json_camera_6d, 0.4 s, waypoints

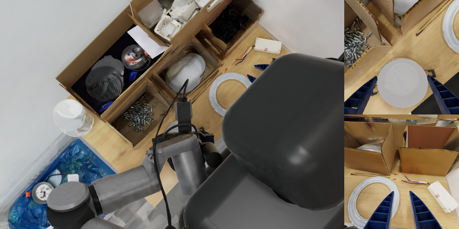R 229 -114 1187, -63 -40 67, 61 -79 11, 30. L 27 58 1190, -3 -17 98, 100 -8 1, 96. Camera 1226, 0 -15 -99
{"right": {"position": [0.229, -0.114, 1.187], "rotation": [-0.484, -0.475, -0.735, 0.609, -0.786, 0.108], "gripper": 0.030}, "left": {"position": [0.027, 0.058, 1.190], "rotation": [-0.079, -0.981, -0.175, 0.997, -0.083, 0.013], "gripper": 0.096}}

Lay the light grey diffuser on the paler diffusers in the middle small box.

{"right": {"position": [0.229, -0.114, 1.187], "rotation": [-0.484, -0.476, -0.734, 0.609, -0.786, 0.108], "gripper": 0.031}, "left": {"position": [0.060, -0.014, 1.100], "rotation": [-0.135, -0.986, -0.100, 0.990, -0.138, 0.022], "gripper": 0.092}}
